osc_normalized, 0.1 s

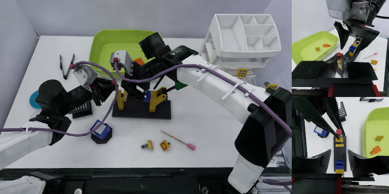R 329 46 168, 5 74 -67, 100 -7 -1, 63. L 332 102 196, 60 -80 -2, -80 -60 0, 13. Camera -3 6 704, 49 -3 -87, -1 -100 3

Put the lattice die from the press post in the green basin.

[0.000, 0.000, 0.000, 0.000, 0.000, 0.000, -0.40, 0.000, 0.000, 0.000, 0.000, 0.000, 0.000, 1.00]
